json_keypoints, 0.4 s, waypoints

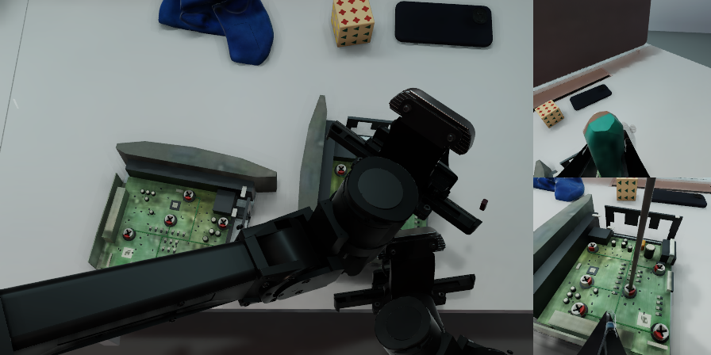R 234 -142 56, 89 13 -44, 14 -99 -1, 0. L 298 -166 258, 74 -61 -28, -64 -77 -1, 20. Camera 11 -2 847, 38 2 -93, 0 -100 -2
{"right": {"points": [127.6, -157.6, 108.7, 233.0, -132.2, 56.4, 235.7, -152.0, 56.1]}, "left": {"points": [208.8, -93.0, 290.9, 285.2, -181.6, 257.7, 310.6, -150.9, 258.1]}}

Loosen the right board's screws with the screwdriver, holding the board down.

{"right": {"points": [124.3, -160.0, 101.9, 227.5, -133.8, 45.6, 230.7, -153.5, 45.8]}, "left": {"points": [190.9, -125.1, 285.3, 296.0, -171.3, 249.0, 302.5, -152.4, 249.3]}}
